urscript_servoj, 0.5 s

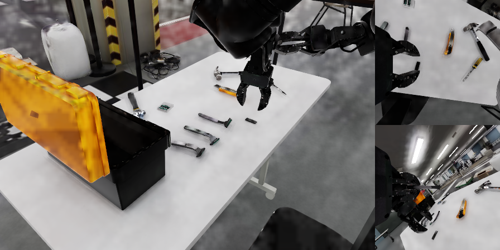R joints 41 -46 -1 -98 -151 43 15, 303 -236 232, 77 63 -10, -45 43 -79, 15. L joints -45 9 -83 -92 49 72 13, 299 -106 68, 15 -27 -95, -97 -23 -9, 49. Camera -36 663 544, 51 -65 -57, -79 -62 0
servoj([0.7115, -0.8022, -0.0174, -1.7098, -2.6288, 0.7436, 0.2609]) # right
rq_move(219) # right
servoj([-0.7933, 0.1590, -1.4525, -1.6143, 0.8526, 1.2640, 0.2335]) # left
rq_move(137) # left

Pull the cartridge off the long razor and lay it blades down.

rq_move(255) # right
servoj([-0.1717, 0.1102, -1.0253, -1.7155, 0.8177, 0.9933, 0.9591]) # left
rq_move(138) # left
